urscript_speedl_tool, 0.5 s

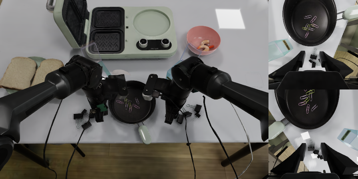R 119 621 268, -3 100 3, 35 -2 94, 42. L -103 617 274, 5 100 5, 15 4 -99, 41. Camera 680, 0 88 47, 100 0 0

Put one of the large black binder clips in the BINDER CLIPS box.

speedl(in_tool([0.001, -0.001, 0.000, 0.00, 0.01, 0.01]), a=5) # right
rq_move(133) # right
speedl(in_tool([0.000, -0.003, 0.000, 0.01, 0.01, -0.01]), a=5) # left
rq_move(133) # left
